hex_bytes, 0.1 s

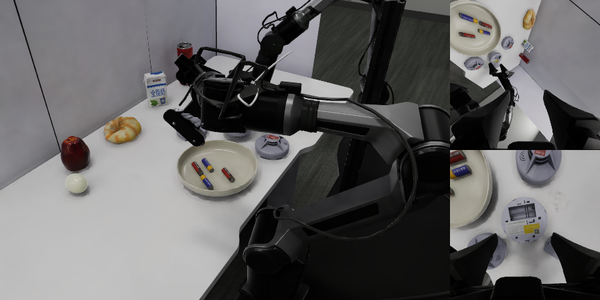R 64 586 946, -27 96 -5, -18 0 98, 99. L -37 324 632, -15 33 93, -72 -68 13, 61. Camera 651, 0 60 80, 100 1 0

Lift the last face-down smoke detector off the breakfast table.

7F180485B800800800006800800800800800800626
